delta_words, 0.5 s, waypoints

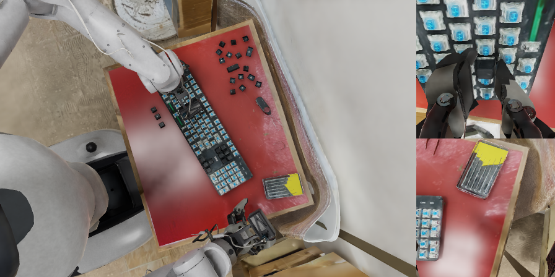R 142 891 -152, 67 60 43, 54 -2 -84, 121. L -108 1034 235, 5 100 3, -86 6 -51, 15. Camera 1068, 0 100 7, 100 0 0

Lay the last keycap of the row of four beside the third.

L up 30 close 14
